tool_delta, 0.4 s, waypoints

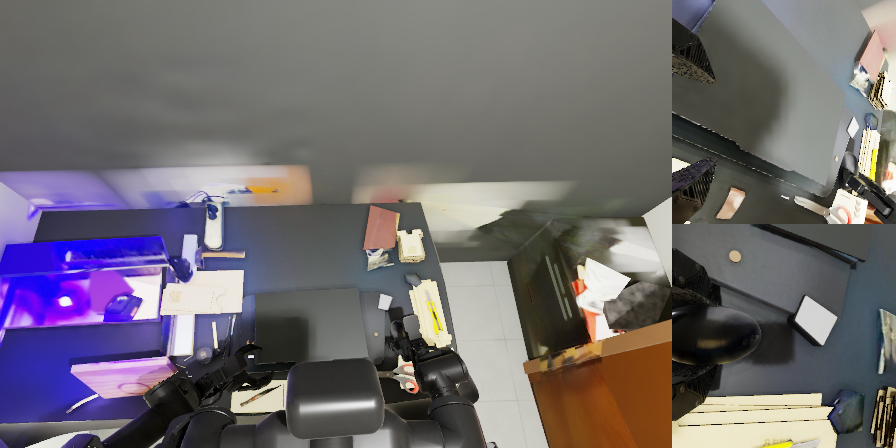R 226 1454 260, -12 88 46, 97 0 25, 54. L -218 1360 167, 60 69 40, 55 0 -84, 75. Camera 1467, 0 90 43, 100 0 0

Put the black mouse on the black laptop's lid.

R500500500500500500488 L501497494500501500499
